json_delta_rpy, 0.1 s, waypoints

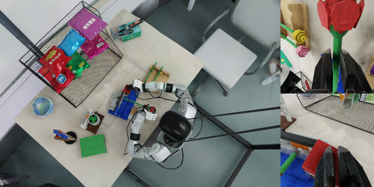R 400 -84 104, 79 53 -30, 56 -83 0, 8. L 230 -59 71, 19 -61 -77, -18 75 -64, 9. Camera 93 189 1331, 17 -23 -96, -80 -60 0

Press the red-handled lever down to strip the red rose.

{"right": {"position": {"x": -4.0, "y": 6.1, "z": 43.9}, "rotation": {"roll": -0.1, "pitch": 1.3, "yaw": 0.7}, "grip": 0.10}, "left": {"position": {"x": 0.9, "y": 0.2, "z": 3.5}, "rotation": {"roll": -0.2, "pitch": -0.5, "yaw": 0.5}, "grip": 0.00}}
